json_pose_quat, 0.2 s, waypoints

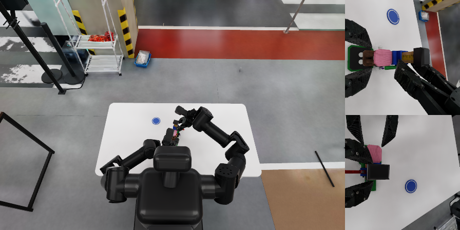R 507 -41 156, 17 48 -86, 96 -29 3, 39. L 433 -6 117, 71 -20 -68, -28 -96 -2, 47. Camera -189 -4 1384, 54 0 -84, 1 -100 1
{"right": {"position": [0.507, -0.041, 0.156], "rotation": [0.143, -0.772, -0.579, -0.220], "gripper": 0.039}, "left": {"position": [0.433, -0.006, 0.117], "rotation": [0.049, 0.906, -0.134, 0.398], "gripper": 0.047}}

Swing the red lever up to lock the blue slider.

{"right": {"position": [0.506, -0.048, 0.170], "rotation": [0.144, -0.772, -0.579, -0.219]}, "left": {"position": [0.426, 0.005, 0.126], "rotation": [0.055, 0.904, -0.157, 0.394], "gripper": 0.040}}
